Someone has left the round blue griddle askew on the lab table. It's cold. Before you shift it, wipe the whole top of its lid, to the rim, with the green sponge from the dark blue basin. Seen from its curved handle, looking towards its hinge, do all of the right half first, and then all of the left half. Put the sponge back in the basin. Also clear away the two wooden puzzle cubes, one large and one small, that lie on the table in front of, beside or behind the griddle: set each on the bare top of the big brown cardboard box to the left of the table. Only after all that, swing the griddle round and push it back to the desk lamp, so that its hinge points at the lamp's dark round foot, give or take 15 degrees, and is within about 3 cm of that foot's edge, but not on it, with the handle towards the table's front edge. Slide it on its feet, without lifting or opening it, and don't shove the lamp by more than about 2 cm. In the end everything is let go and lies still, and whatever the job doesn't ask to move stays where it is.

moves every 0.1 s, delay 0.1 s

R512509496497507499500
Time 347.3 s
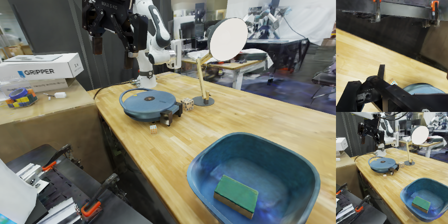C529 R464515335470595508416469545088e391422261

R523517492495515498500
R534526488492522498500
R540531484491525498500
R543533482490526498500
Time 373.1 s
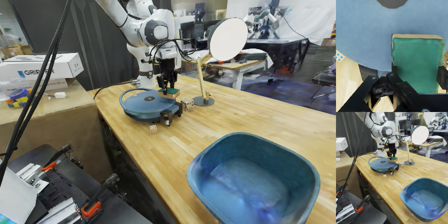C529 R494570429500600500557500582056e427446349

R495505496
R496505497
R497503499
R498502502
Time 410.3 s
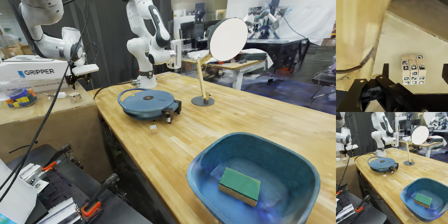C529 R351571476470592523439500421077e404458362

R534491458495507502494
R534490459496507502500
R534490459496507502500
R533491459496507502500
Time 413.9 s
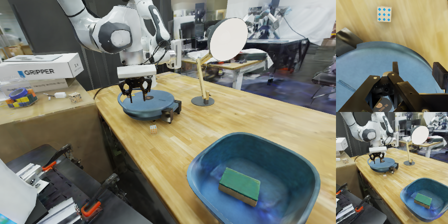C529 R459569403494599511403497474053e423424321

R525500476
R516499482
R512499484500498498500
R511499486500499498500
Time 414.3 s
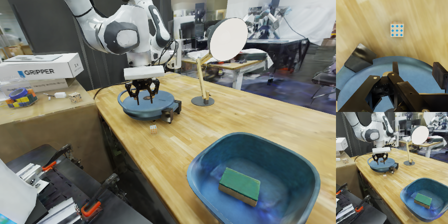C529 R467569398496599511402498478053e425424320

R511499486
R510499486
R510499486
R509499487500498499500
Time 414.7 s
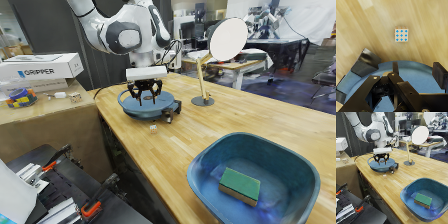C529 R471570396497599510402499480053e426424320

R509499487
R509500488500498499500
R506499489
R504499491500497499500
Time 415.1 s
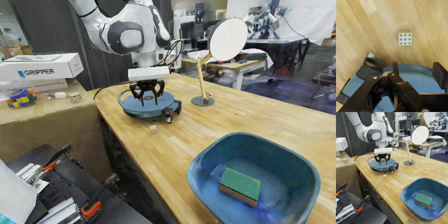C529 R473570394497599510402499482053e426424320

R502499493500496499500
R501499493500496499500
R501499493500496499500
R501499493500496499500
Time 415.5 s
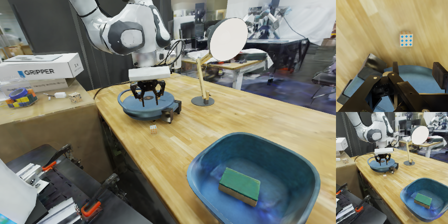C529 R473570394497599510402499481053e426424319

R501499494500497499500
R500499495
R499498497
R499498499
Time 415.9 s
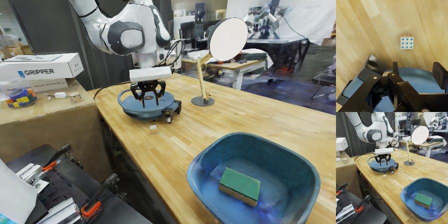C529 R474570392498599510402500479053e426424319

hold
hold
hold
R499501501
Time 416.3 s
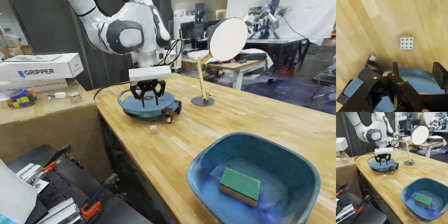C529 R474569392498599510402500479053e426424319

R499501501
R499501501
R499501501
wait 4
R501516501
R501530502
R502543502
R502553503
R503557504
R504555505
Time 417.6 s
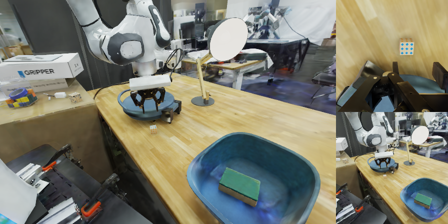C529 R473578391498599510402500479053e430427323

R505542507
R507535508
R507529508
R507526507
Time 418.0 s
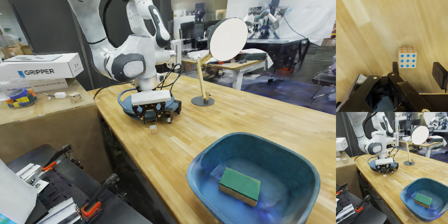C529 R472591391497599510402499480053e437435330

R507523505
R506521504
R506519504
R507518504
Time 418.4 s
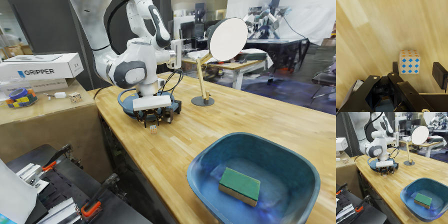C529 R472596392497599510402499480053e439438332

R507517504
R507517504
R507517503
R507515503
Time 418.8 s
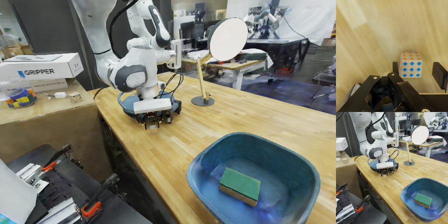C529 R472599392497599511402499480053e441440334

R507512502
R507510502
R507508502
R507507502
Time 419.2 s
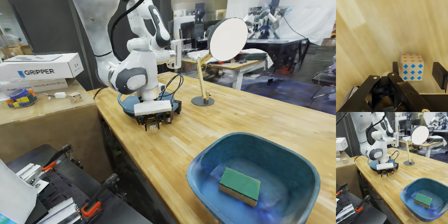C529 R472600392497599511402499480053e442441335

R507507502
R506507501
R504506501
R501504501
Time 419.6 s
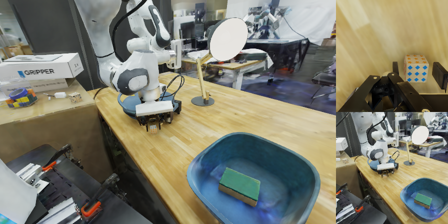C529 R474601392497599510402500479053e443442336

hold
R498499501
R499497501
R499497500
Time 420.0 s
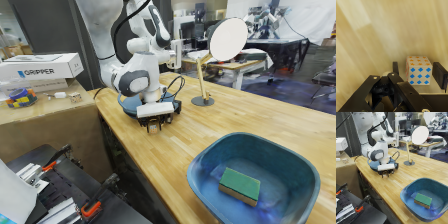C529 R474603393498599510402500478053e443443337

R500497499
R500497499
R500497499
R499497499
R499497499
R499497499
R499497499500501501467
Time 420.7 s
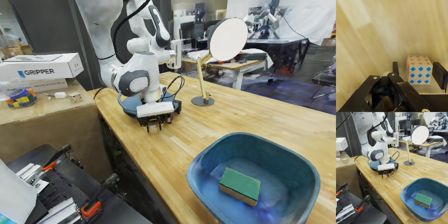C529 R474602393498599510402500478053e443443337

R499498499500501501467
R498499498500501501468
R498499498500501501483
R497500498500501501491
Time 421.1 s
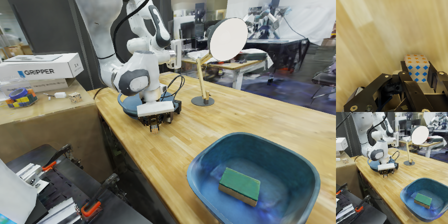C529 R475602393498599511402500478030e443443336

R498500497500501501491
R498500498500501501491
R498500498
R498500499
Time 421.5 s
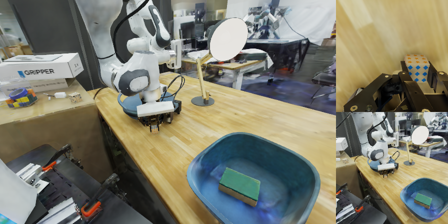C529 R475602393498599510402500479030e443443336

R498500500
R498500501
R497485501
R497471501
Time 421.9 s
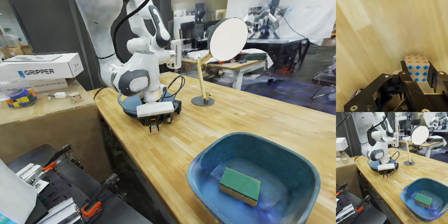C529 R474602392497599510402500479030e443442335

R497457501
R497448500
R496444498
R496444498
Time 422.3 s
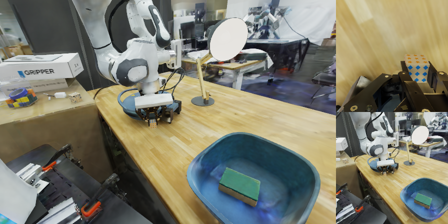C529 R473592393497599510402499479030e438436331

R493447499
R491449502
R483456508501499500490
R476462515501498500490
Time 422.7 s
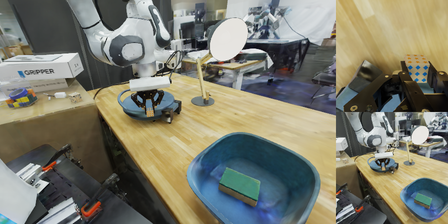C529 R472576393497600509402499478030e429427323

R468474522501497500490
R463483528501496500490
R460491531501496500490
R460496532501496500490
